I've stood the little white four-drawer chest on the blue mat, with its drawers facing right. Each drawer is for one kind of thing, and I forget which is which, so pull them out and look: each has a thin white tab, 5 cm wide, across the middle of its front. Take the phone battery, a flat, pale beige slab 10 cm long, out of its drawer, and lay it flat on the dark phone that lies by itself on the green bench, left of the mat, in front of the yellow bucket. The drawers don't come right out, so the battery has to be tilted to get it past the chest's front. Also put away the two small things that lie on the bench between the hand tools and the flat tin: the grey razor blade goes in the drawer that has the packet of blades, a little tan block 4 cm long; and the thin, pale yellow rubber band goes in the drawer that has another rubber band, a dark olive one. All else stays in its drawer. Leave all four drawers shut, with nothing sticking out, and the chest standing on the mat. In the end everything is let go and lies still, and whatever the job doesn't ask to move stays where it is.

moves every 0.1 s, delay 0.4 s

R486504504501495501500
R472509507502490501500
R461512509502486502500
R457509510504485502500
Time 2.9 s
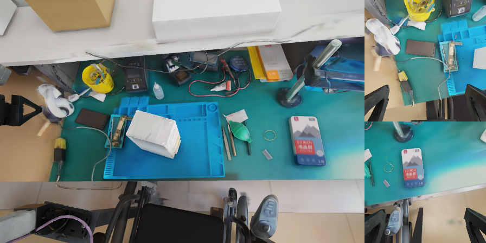C567 R607597265510588547598499482090 L386599302510589544599497483090

R458506511506486502500
R458507512506487503500
R457508512506487504494
R457507513506487504494
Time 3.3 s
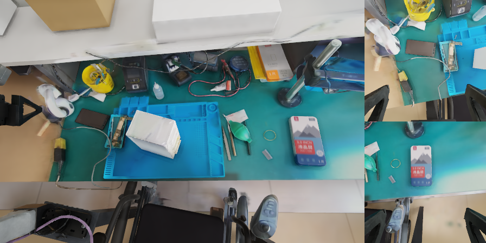C567 R598601267504588546600499493090 L386599302510589544599497483090

R457507513505486504500
R457506513506486504500
R456507514506486505500
R456509514505486505500
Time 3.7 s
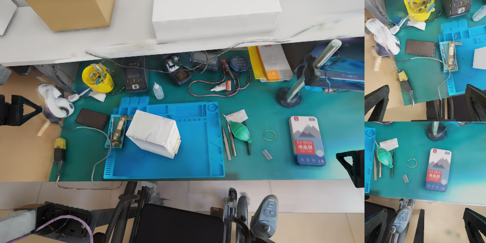C567 R585606270495587549599500510086 L386599302510589544599497483090

R456508514505486505495
R455509515504486505495
R455510514504486505500
R454511514504486505500
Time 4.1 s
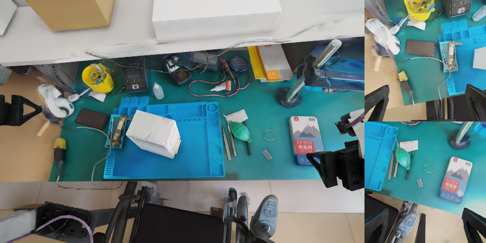C567 R571609273485585550596501527084 L386599302510589544599497483090

R454511514504485505500
R455510514504485505500
R454510514504484504500
R453510513504483504500
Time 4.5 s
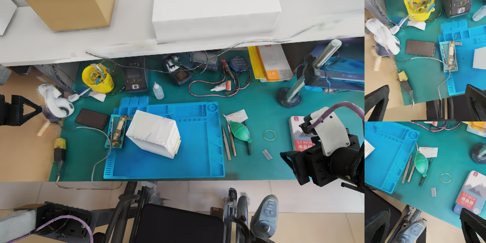C567 R557613276475583549591502542080 L386599302510589544599497483090

R453509513505483504500
R453509513505483505494
R452507513505483505494
R452506513505482505500
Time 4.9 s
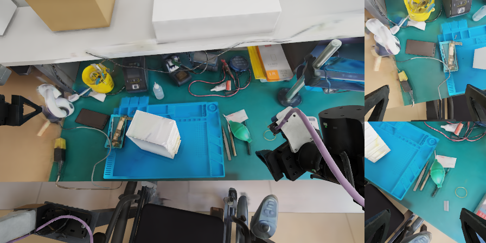C567 R544618280466582546583504555080 L386599302510589544599497483090

R451505513505482505500
R450500515507482506500
R449497515507482506500
R449498515507482506495
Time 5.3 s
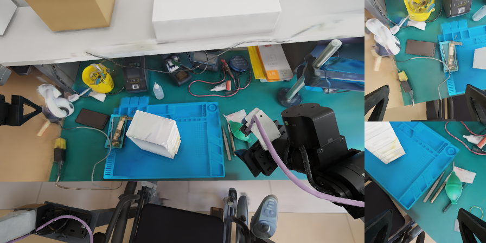C567 R530624283457580541573504568074 L386599302510589544599497483090

R449499514507481506495
R452500512506482506500
R463497509505486505500
R468495507504488505500
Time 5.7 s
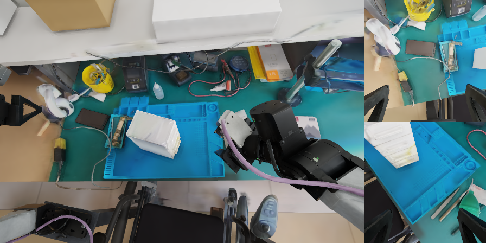C567 R517629286449579535561504579073 L386599302510589544599497483090

R472494506504489505500
R472495506503490505500
R474497505503490504500
R477497503502492504500
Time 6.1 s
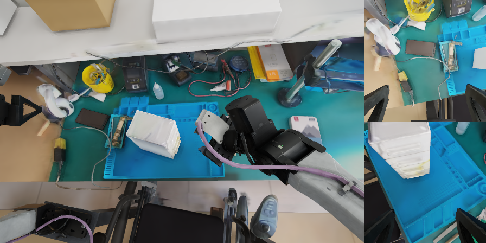C567 R505632289443577529549503587070 L386599302510589544599497483090

R480496503502492504500
R482495502502493503500
R483495502502493503500
R483496502501494503500
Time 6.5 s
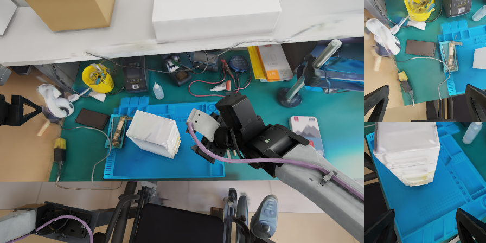C567 R499633291439575527542502591070 L386599302510589544599497483090

R483497501501494503500
R486497501500495503500
R489496500500496503500
R491495500500497503500
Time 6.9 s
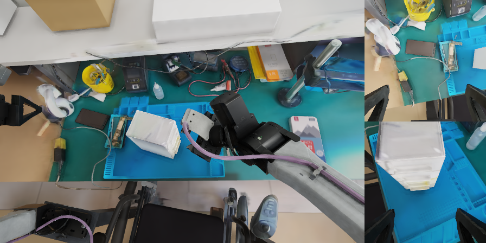C567 R496634291438574525538501593070 L386599302510589544599497483090

R492494500500497503500
R492494500500497503500
R492494500501497503500
R493496499500498502500
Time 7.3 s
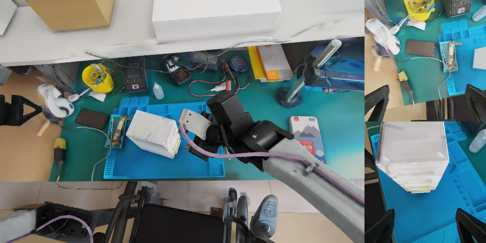C567 R494634292437574524536501593070 L386599302510589544599497483090

R496498499
R497499499
hold
hold
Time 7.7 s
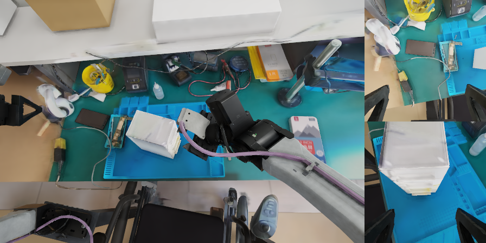C567 R493633292435573523535501594070 L386599302510589544599497483090

hold
R491506500500499500500
R482511500500498500500
R475513501500498500507
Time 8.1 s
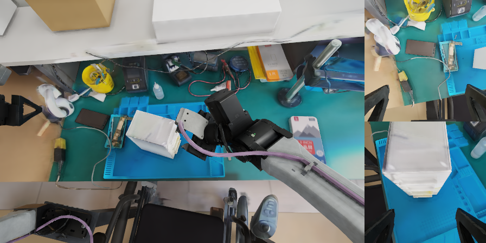C567 R492633292434572522533502594070 L386599302510589544599497483090

R474513502500498500507
R479506505
R483502508
R491499508
R497499506501503500500
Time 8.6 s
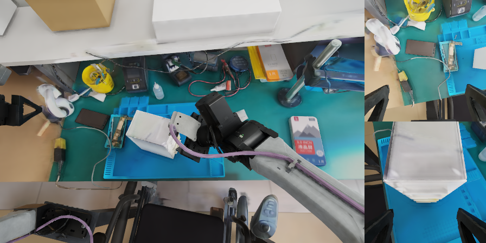C567 R486636291434573519530502595074 L386599302510589544599497483090

R501500505501503499500
R501500505501503499500
R501500505501503499500
R501500505501503499500
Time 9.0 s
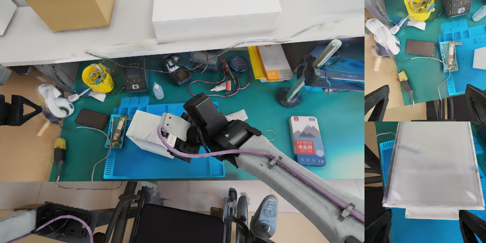C567 R480638291433572518528502596076 L386599302510589544599497483090

R501500504
R501500503
R501501502501501500469
R501501501500500500469
R501501500500500500484
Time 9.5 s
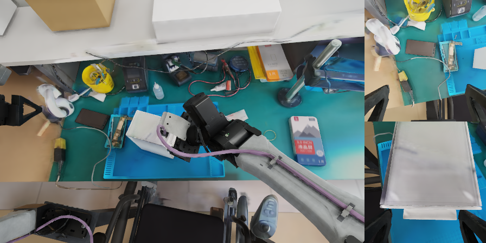C567 R480637292433572519529502596076 L386599302510589544599497483090

R500501499499500500491
R500501499500500500491
R500501499500500500491
R508501497
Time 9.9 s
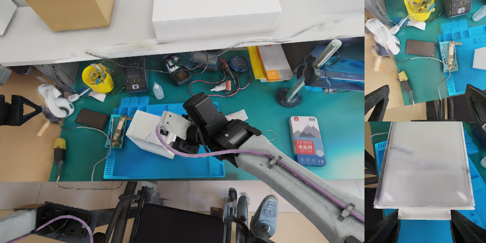C567 R481637293434572520530501595055 L386599302510589544599497483090

R516501495
R530501491
R539501486
R534501487
R531501489
R529500489
R531501489
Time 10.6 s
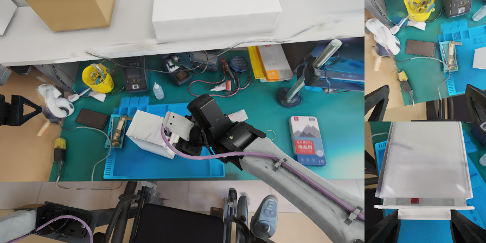C567 R484637292433571521531501595055 L386599302510589544599497483090

R529500490
R524500491
R522500492
R520500492
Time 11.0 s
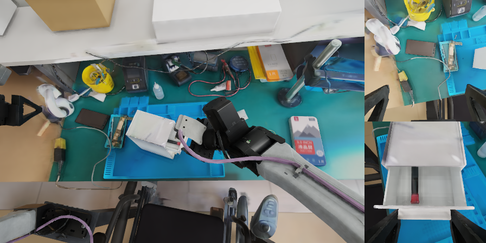C567 R491637289433571521531501595055 L386599302510589544599497483090

R520500492
R519500491
R519500491
R518500491
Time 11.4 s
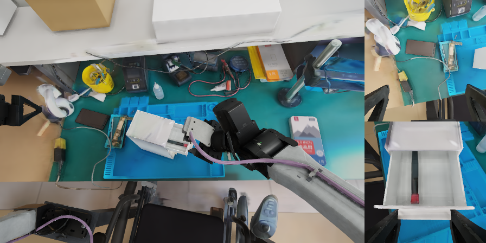C567 R496637288433571521531501595055 L386599302510589544599497483090

R515500492
R512500494
R511500494
R511500494
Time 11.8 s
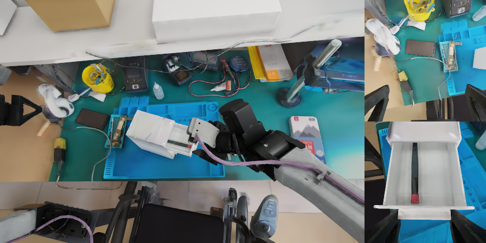C567 R499637287433571521531501595055 L386599302510589544599497483090

R510500494
R510500494
R509500495
R506500496
R503500496
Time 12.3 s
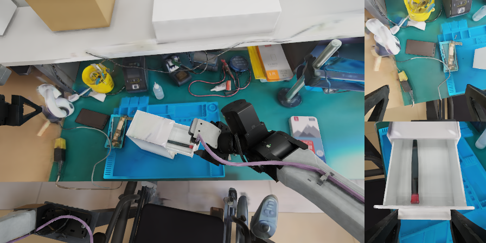C567 R500637287433571521531501595055 L386599302510589544599497483090

R501500497
R500500497
R500500497
R500500497
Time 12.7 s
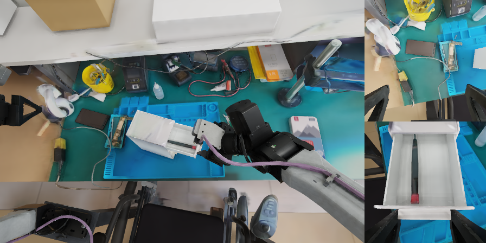C567 R502637286433571521530501595055 L386599302510589544599497483090

R500500498
hold
hold
hold
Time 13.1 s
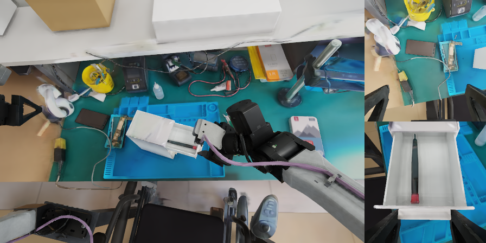C567 R503637286433572521530501595055 L386599302510589544599497483090

R500500500499500500522
R500500500499500500522
R498498502500500501515
R496496504502500502500
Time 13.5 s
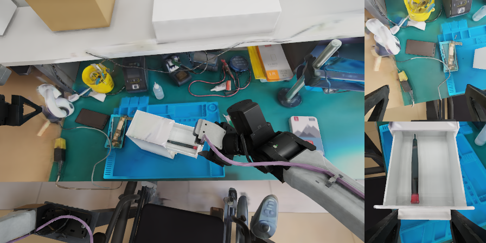C567 R503637286434572521530501595055 L386599302510589544599497483090

R496495505502500503500
R496495505502500503500
R494500504502500502500
R491505501
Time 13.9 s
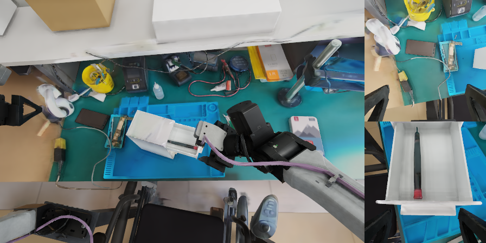C567 R504639285435574518530503595076 L386599302510589544599497483090

R485508501
R479511501
R471511505
R465510511
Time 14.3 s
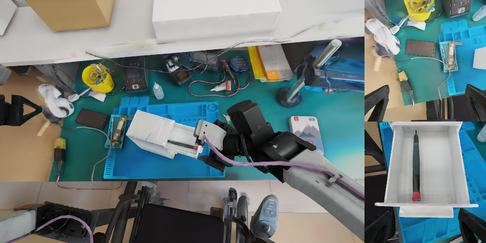C567 R503638285434573520530501595076 L386599302510589544599497483090

R461504516
R461501516
R466501515499503499500
R471503513499503499500
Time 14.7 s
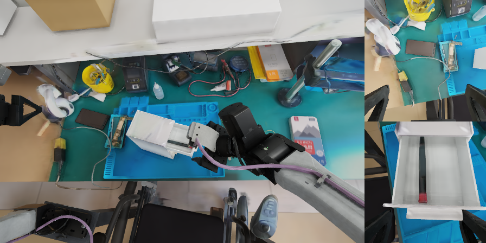C567 R497639285433572519529501596076 L386599302510589544599497483090

R479506511498503498500
R483507509498503498500
R490508507497503497500
R494509504498502497500
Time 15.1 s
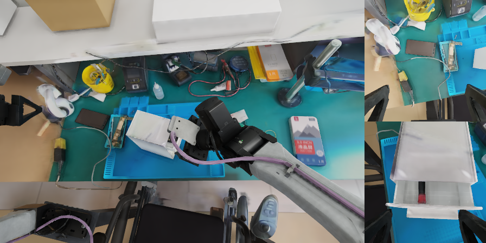C567 R485636289432571520528500596076 L386599302510589544599497483090

R496510503498502498500
R496510502
R496511502
R496511502
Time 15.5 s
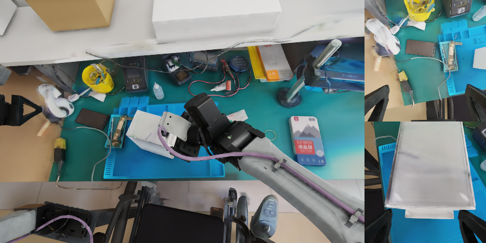C567 R480635292432571520529500596076 L386599302510589544599497483090

R507508501
R518503499
R518500499
R520504496
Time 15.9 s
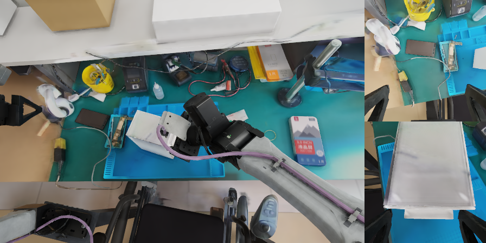C567 R480636292433572520530501595076 L386599302510589544599497483090

R519500498
R515497497503498502500
R510496497503498503500
R506496498503498504500
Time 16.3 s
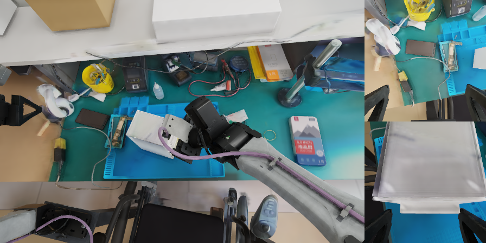C567 R483641291435574519531503595076 L386599302510589544599497483090

R505497497503498504500
R505496498503498503500
R505496498503498503500
R505496499502498503500
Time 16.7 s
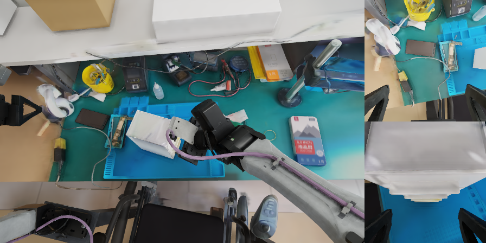C567 R486645291436575519532503595076 L386599302510589544599497483090

R506499498502499503500
R506497498502499503500
R506496498
R505492499
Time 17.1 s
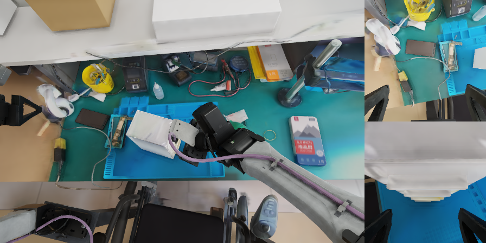C567 R486647290436574520531502595076 L386599302510589544599497483090

R505490499501499502500
R505491499
R505491499
R505492498
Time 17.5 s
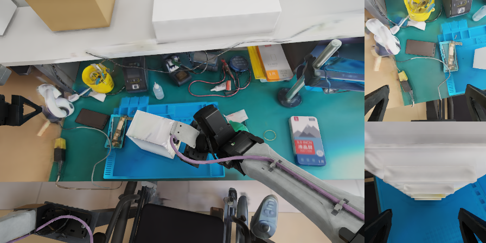C567 R487649290435574520531502595076 L386599302510589544599497483090

R503493497
R501497497
R500501498
R501504498
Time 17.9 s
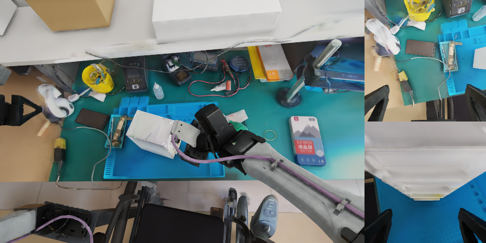C567 R487648290435573520531502595076 L386599302510589544599497483090

R501504499
R501504499
R501503499
R500502500
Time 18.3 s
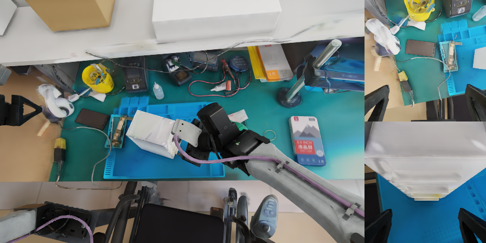C567 R488646290433572520530501595076 L386599302510589544599497483090

R500502500
hold
hold
hold
R491504502
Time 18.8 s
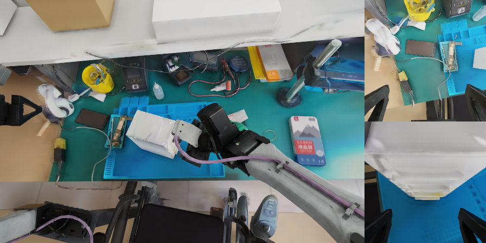C567 R488646290434572520530501595076 L386599302510589544599497483090

R481507504
R477507507
R476507510
R484505508
R492503507501503500500
R496503505501503499500
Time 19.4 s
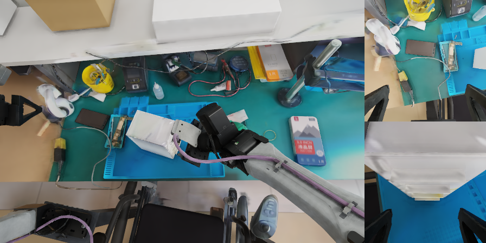C567 R486647290434572519530502595076 L386599302510589544599497483090

R497503505501503499500
R496503504
R496503504
R496502504
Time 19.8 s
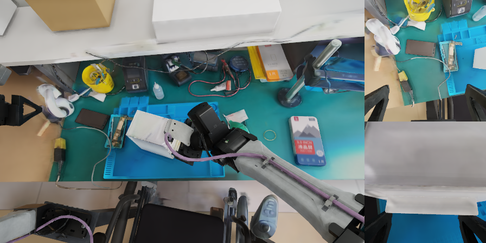C567 R482647291433572519529502596076 L386599302510589544599497483090

R497501504
R498499504501501501469
R498498503501500501469
R498498502501500501484
